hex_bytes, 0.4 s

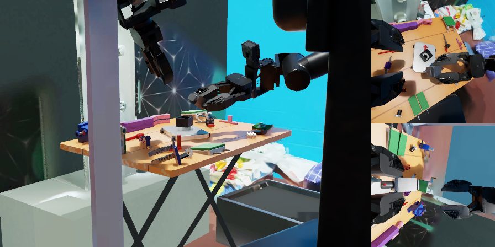R 46 202 1318, -82 27 -51, -57 -27 77, 30. L -63 125 1268, 28 86 43, 47 27 -84, 43. Camera 311, 0 20 98, 100 0 0

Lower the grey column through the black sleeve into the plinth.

9418C39115BAA307E5FFF9197A9725728773A9C7AE
